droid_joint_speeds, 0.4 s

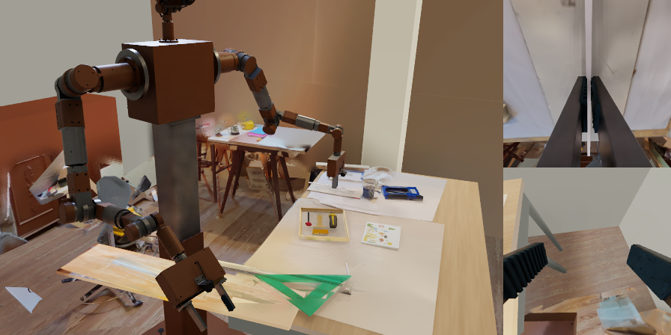R joints 110 -78 -85 -79 16 53 -7, 601 -396 147, 75 0 -67, -2 -100 -1, 88. L joints -79 -51 72 -74 -41 78 11, 250 794 32, 0 0 -100, 24 -97 0, 3. Torso joints 457. Base. Camera 1259 -1033 873, -61 72 -34, 76 65 0

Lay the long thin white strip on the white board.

[0.00, 0.00, 0.00, 0.00, 0.00, 0.00, 0.00, 0.00, -0.04, -0.02, 0.04, 0.10, 0.02, -0.07, 0.03, 0.79, 0.000, 0.000, 0.000, 0.000]
